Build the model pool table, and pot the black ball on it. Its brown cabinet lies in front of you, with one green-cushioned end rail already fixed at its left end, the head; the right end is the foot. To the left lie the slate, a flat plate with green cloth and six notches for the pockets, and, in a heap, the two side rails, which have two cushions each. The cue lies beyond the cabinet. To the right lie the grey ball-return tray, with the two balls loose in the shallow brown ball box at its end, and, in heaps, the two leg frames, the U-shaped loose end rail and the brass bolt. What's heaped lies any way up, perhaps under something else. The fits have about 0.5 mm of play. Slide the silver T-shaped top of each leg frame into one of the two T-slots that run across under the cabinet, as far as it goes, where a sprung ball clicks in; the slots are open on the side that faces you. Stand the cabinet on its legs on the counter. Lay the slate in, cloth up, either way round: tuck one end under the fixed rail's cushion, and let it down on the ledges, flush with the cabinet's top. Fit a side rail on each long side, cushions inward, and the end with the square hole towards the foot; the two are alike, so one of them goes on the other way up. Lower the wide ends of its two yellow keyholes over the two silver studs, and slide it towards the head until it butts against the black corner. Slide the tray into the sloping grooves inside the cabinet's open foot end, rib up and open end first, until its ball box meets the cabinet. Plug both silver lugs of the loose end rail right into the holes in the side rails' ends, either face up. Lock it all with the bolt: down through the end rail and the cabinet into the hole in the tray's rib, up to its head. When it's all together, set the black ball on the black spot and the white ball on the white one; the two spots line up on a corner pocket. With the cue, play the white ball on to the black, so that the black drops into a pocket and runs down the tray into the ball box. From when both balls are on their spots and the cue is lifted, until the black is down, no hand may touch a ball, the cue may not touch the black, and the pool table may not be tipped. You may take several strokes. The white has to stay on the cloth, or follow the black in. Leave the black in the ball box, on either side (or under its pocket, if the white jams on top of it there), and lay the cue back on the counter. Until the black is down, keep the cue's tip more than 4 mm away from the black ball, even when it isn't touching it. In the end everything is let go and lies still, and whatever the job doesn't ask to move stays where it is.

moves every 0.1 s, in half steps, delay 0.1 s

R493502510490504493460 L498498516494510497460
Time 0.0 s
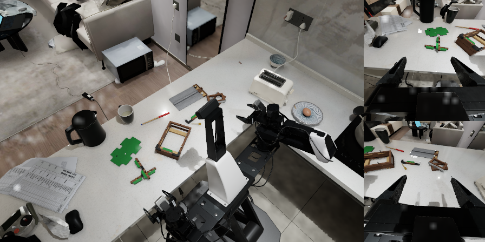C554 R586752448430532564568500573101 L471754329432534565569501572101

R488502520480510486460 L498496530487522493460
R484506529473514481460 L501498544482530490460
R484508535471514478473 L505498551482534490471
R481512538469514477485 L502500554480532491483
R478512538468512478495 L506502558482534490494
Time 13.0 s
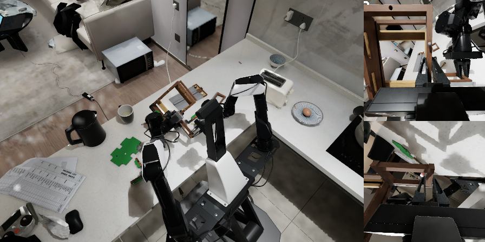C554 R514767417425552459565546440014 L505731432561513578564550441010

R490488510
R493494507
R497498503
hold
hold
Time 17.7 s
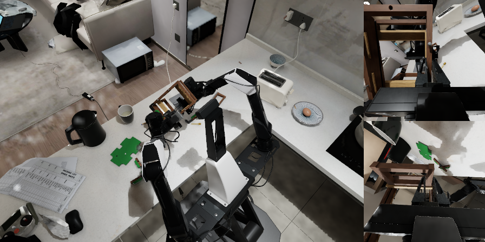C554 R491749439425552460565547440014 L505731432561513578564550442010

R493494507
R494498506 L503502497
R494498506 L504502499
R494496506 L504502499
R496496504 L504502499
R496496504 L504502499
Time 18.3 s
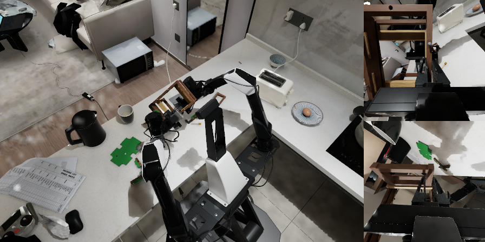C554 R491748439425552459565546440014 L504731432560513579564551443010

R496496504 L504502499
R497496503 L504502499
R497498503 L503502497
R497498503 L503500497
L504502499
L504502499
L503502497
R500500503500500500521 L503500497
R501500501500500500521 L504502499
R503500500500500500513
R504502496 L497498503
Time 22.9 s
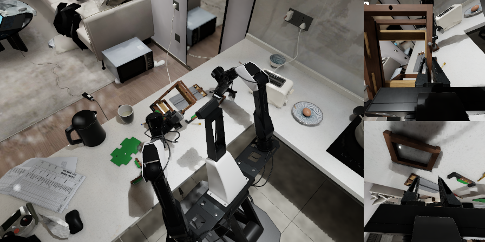C554 R553776493471594517459504409041 L506731432561513578564550442010

R524522482487506490500
R520520481489502491500
R516518476487500493500
R512516475489498494500
R512514475489498494500
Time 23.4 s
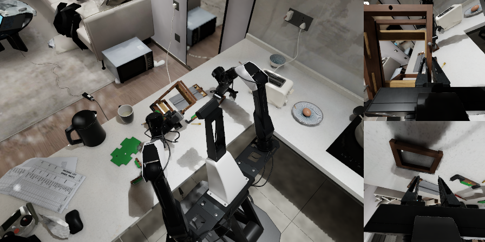C554 R555777494474595517456504410041 L506731432561513578564550442010

R510514473489498494500
R510514473489498494500
R507512482492498497500
R504508487
R503504492
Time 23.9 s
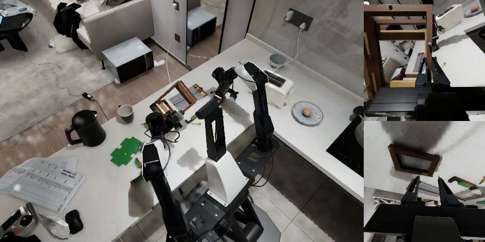C554 R556778492476596513457501410041 L506731432561513578564550442010

R501502496
hold
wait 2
R494516497
R489528494
R490534493499500499500
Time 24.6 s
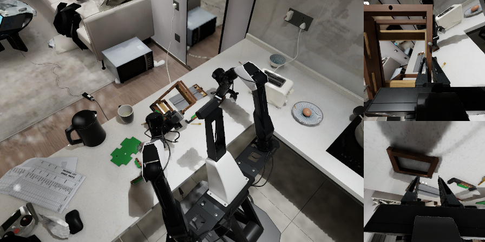C554 R555780491475596512457501410041 L506731432561513578564550442010

R492530494497498497500
R494524497
R496520499
R496516499500498500500
R496514501
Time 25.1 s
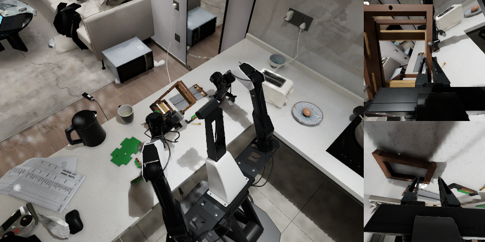C554 R554786490476597511458500409041 L506731432561513578564550442010

R496516501
R496518501
R497512500
R500506500500500500460
R500502500500500500460
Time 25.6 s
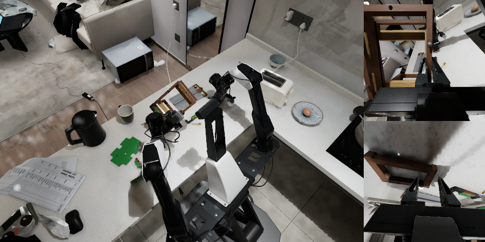C554 R553789490476597510458499409027 L506731432561513578564550442010

R500500500500502500473
R500500500500502500484
R499500501500500500484
R500500500500500500484
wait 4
R500472503
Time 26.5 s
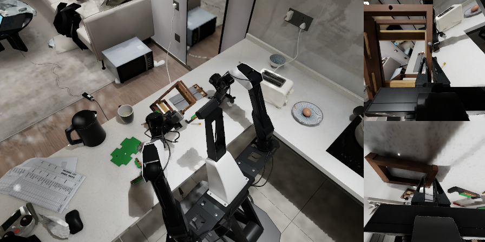C554 R553789490476597510458499409016 L506731432561513578564550442010

R501444504
R495434486506488509490
R484438469512476516490
R485450453511470517490
R485460447510466519490
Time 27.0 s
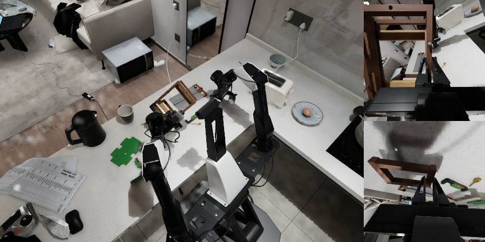C554 R552778485470595510470500404015 L506731432561513578564550442010

R484464449510468519490
R485464447510468519490
R485464447511466520490
R488464447512468519490
R487466446512468519490
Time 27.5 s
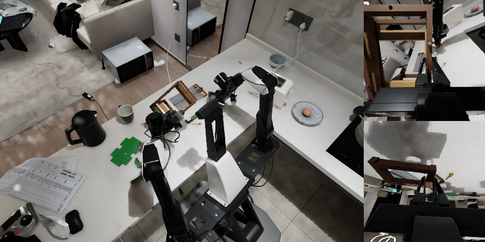C554 R549771472454589505498505400015 L506731432561513578564550442010

R487466446511468520490
R487466446511468520490
R488466447511468520490
R488466447511468520490
R488468447511468520490
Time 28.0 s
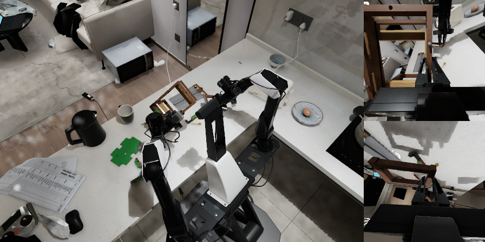C554 R546764459441580498525515404015 L506731432561513578564550442010

R490468446511466520490
R490470446511468520490
R491470448510468521490
R490470446510466521490
R491470448511468520490
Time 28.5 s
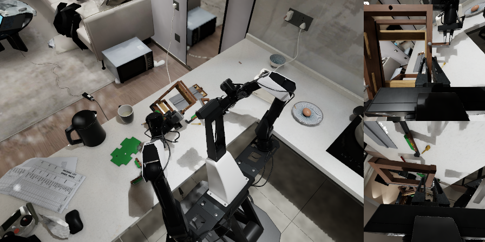C554 R543758446431571485547528416015 L506731432561513578564550442010

R492468446511468520490
R492468446510468521490
R492470446510468521490
R494470448510468521490
R494472448508468520490
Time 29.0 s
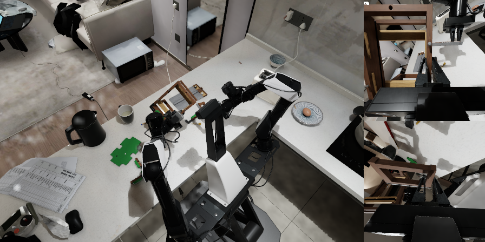C554 R541752433427562471562543435015 L506731432561513578564550442010

R496480467505480514490
R498482472504482513490
R498482472507482513490
R496482470507482513490
R496486479504488510490
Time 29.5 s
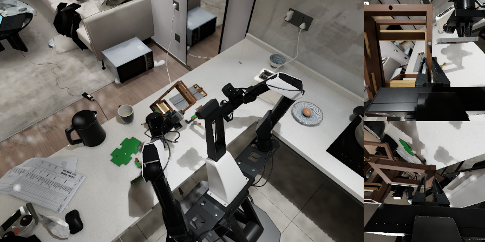C554 R541748425427556461567553448015 L506731432561513578564550442010

R485480496503488509490
R473470507504488510490
R476476510503494506490
R487490507
hold
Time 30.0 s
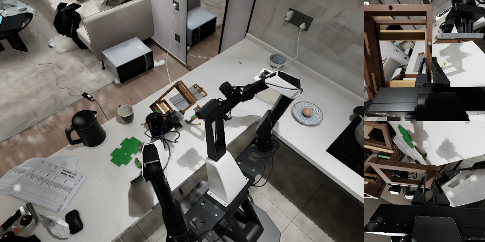C554 R537744424427553456569556454015 L506731432561513578564550442010

hold
R499496501
R499496501
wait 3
R499496501497504500490
R499494501493510501490
R497492503490512501490
R499494504492514500490
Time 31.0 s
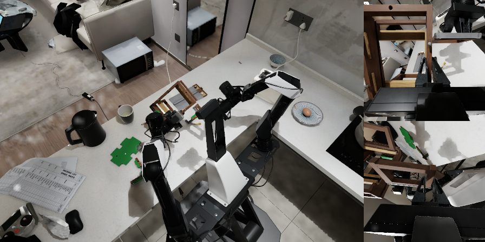C554 R537743425425551458566555449015 L506731432561513578564550442010

R500498503494508500490
hold
hold
hold
hold
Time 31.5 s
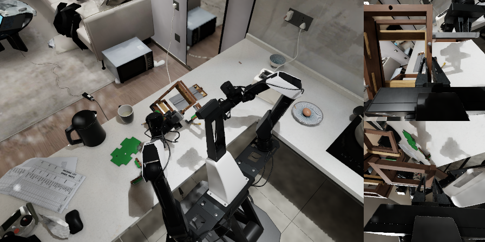C554 R536743426423550460564554445015 L506731432561513578564550442010

R499498501
R496496504
R494498506
R494498506
R496498504
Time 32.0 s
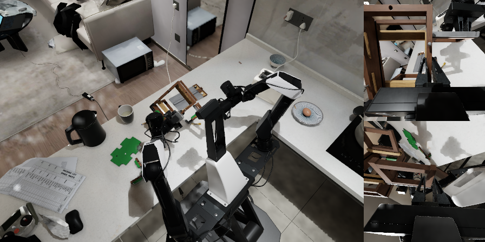C554 R536742426423550460564554445015 L506731432561513578564550442010

R496498504
R496498504
R496500507
R496500507
R494498506
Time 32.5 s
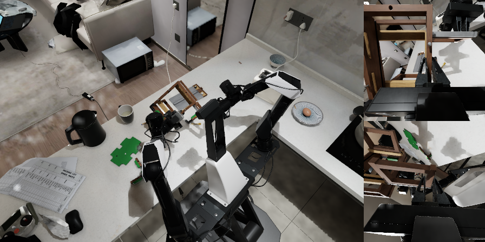C554 R535742427423550459564554445015 L506731432561513578564550442010

R494498506
R494496506
R493494507501500499508
R491492508
R493494507
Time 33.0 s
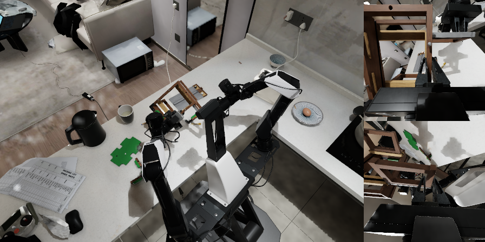C554 R534741428424551459565553445015 L505731432561513578564550442010

R496498504
hold
hold
R483488517
R467476529
R456466540
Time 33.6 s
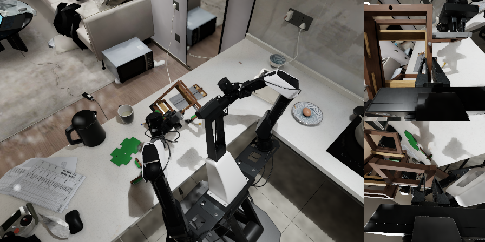C554 R531739430424551459565553445015 L505731432561513578564550442010

R456466540
R455466543
R454466545
R456468540
R461472535
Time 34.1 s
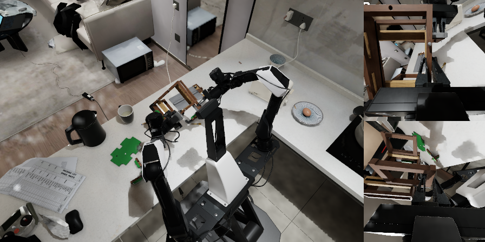C554 R522731440424551459565553445015 L505731432561513578564550442010

R473480524
R481486518
R484486515
R489490511
R490490510
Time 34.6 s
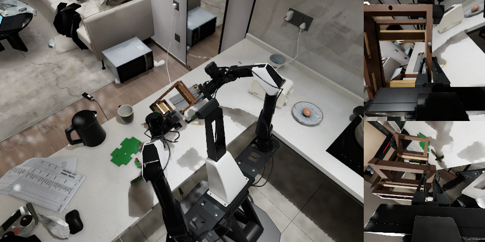C554 R517728444424551460565553445015 L505731432561513578564550442010

R490492510
R489490511
R489490511
R489490511
R489490511
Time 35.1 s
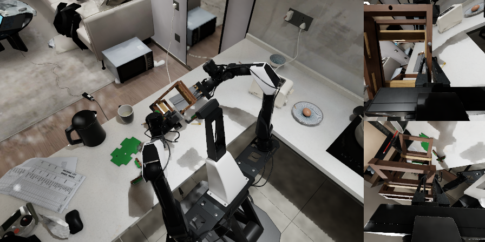C554 R515726446425551459565552445015 L505731432561513579564550442010

R490490510
R491492508 L504502499
R494492506 L506502497
R496492507 L506502497
R496492507 L506500497
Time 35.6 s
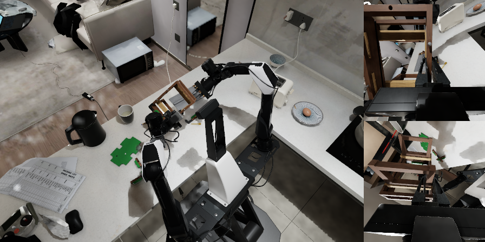C554 R514726446425551458566551445015 L504731432560513579565551443010

R496492507 L504500499
R496494507 L504500499
R496494504 L504502499
R496496504 L506502497
R496496504 L504502499
R497496503 L504502499
R499498504 L506502497
R497498503 L506504497
R497498503 L506504497
L504504499
L504502499
L503502497
L503502497
R500500503501502501521 L504502496
R501500501501502501521 L506502497
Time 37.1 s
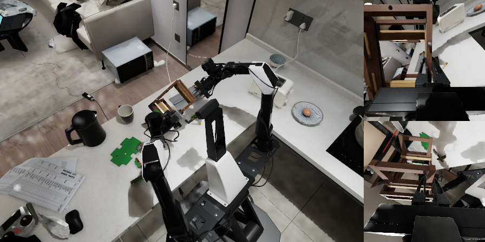C554 R513725447424550459565553445023 L504730432560512579565551443010

R504502499500500500512 L504502499
R506504497
R524490507 L497498503
R542476518 L497498503
R550484535509500494500 L494498503
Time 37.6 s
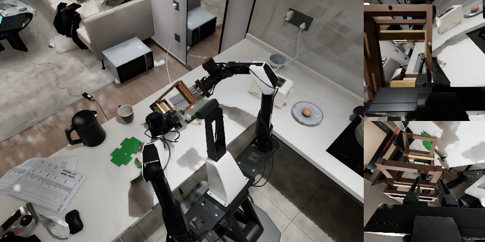C554 R516723448424550458565554446036 L506730432562512578564551442010

R549500542516498493500 L490502501
R541538533516494485492 L486508494491492506490
R528564532519492479492 L483508483484488510490
R522574531520492478495 L489514472474488508490
R524570530520492478500 L493514470470490509490
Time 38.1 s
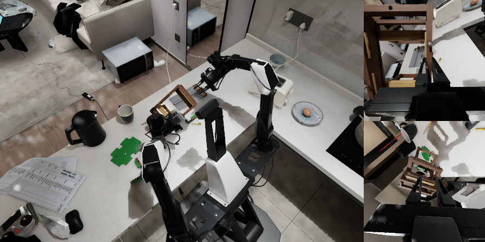C554 R522727461427562471568564465029 L505738428557527577565543437010

R525566532520490481500 L496514467470492509490
R525564532520488481500 L493512470473492509490
R525568532519490479500 L493514470473490509490
R526568530519490479500 L495516472472490508490
R526566530519490479500 L496518470472492508490
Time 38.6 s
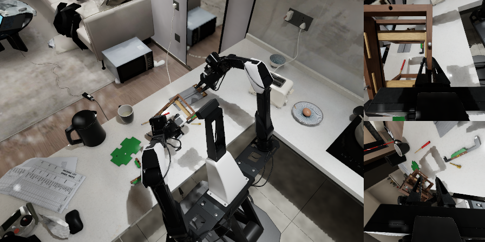C554 R526738473436575485576564490028 L505746419550553568566528430010

R526564533519490479500 L495518472472492508490
R526564533519488479500 L495520472470490509490
R526564533520488481500 L498522472470490509490
R525564532519488479500 L498524472470492509490
R526564530519488479500 L498526472467492509490
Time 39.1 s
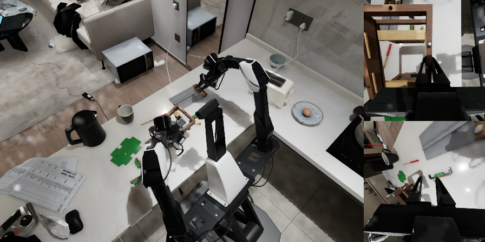C554 R529749487445584503583554514028 L505753410541574553569512429010

R525564532519488479500 L495530472467492509490
R528564532519488479500 L496530470470492509490
R528562532517488480500 L495540480479494507490
R528562532517488480500 L493548490487496504490
R528564532517488478500 L492548497494496503490
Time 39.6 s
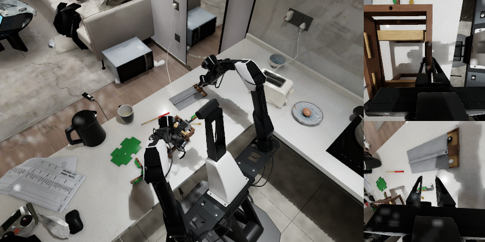C554 R532758501454586522586537536028 L505762404535586537572501430010

R526564530517488478500 L492544497
R524564530516488479500 L493532501
R524564530516488479500 L493524501
R520552509504494485500 L491514503
R520550503503494486500 L490510501
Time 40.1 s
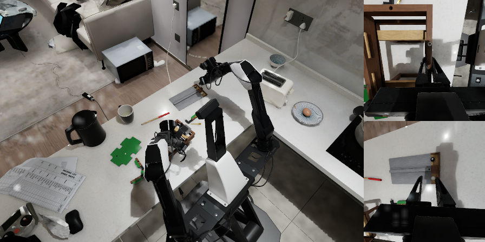C554 R535767514462584538586517549028 L505768404534586537572501431010

R520546506506492486500 L490508501
R520546509506492486500 L490508501
R518544496499494487500 L490506501
R517542492497496489500 L493506501
R514538492497496489500 L494506500
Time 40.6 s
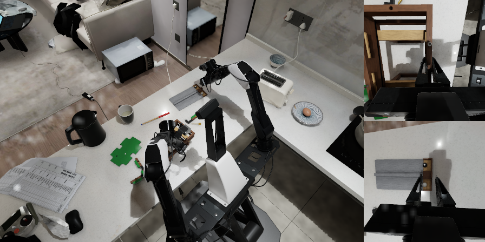C554 R537770520464580547584506554028 L505768404535586537572501431010

R514538492495496489500 L494506500
R514538489495496489500 L496506499
R514536489496496490500 L496506499
R511534489494496491500 L497506497
R514536489494496491500 L499504499
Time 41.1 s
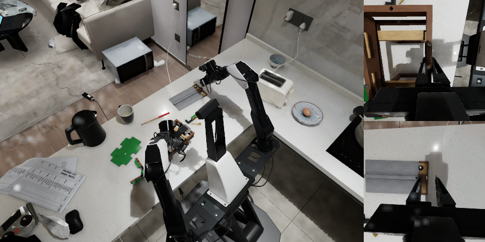C554 R537773523465579551583499556028 L504768404534586538573501431010

R513534485492498491500 L499504499
R513530479490498493500 L499504499
R510528476489498494500 L499504499
R510526476489498494500 L499504499
R510526476487500493500 L499504499
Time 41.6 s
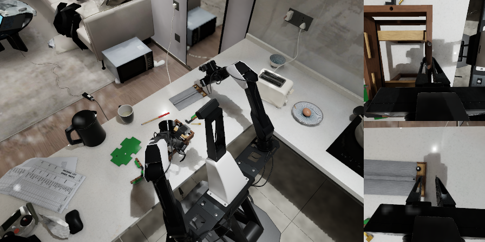C554 R538774524466578553582498557028 L504768404534586538573501431010

R509526475487500493500 L497504497
R506520480492498494500 L497504497
R503512489 L499504499
R504506493 L499504499
R501504496 L499504499
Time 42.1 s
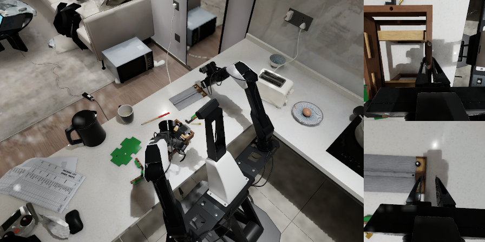C554 R540776522469581549582497557028 L504768404534586538573501431010

L497504497
L497504497
L499504499
L501502499499500501530
L503498500499500501530
L507496502499502499524
L511488500501502499506
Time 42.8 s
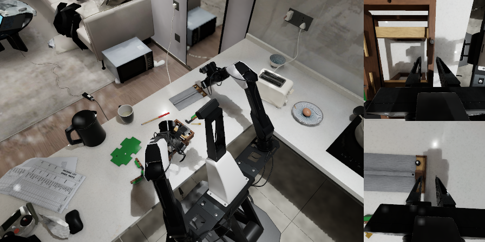C554 R540777522469581549582497557028 L503771404532588536573501432038

L499462493
L488438481
L476420481507496496500
L469418485511488495500
L465442498509476494533
